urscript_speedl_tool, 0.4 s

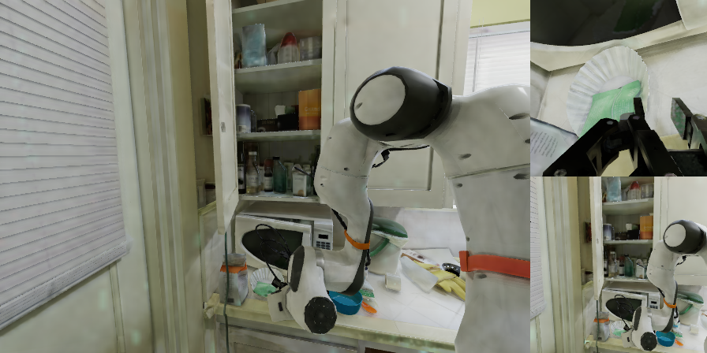R 69 487 653, -13 48 87, 84 52 -16, 32. Camera 550, 0 11 99, 100 1 0

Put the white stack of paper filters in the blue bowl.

speedl(in_tool([0.000, -0.001, -0.001, 0.01, 0.00, 0.00]), a=5)
rq_move(161)
